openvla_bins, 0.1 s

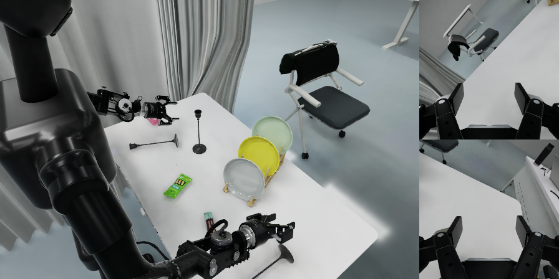R 237 261 823, 81 -8 59, 59 14 -79, 72. L -158 -139 1258, 83 -4 55, 12 99 -12, 75. Camera 901, 0 -73 -68

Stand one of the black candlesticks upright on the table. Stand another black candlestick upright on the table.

123 135 125 131 126 136 183 122 134 126 118 127 128 194
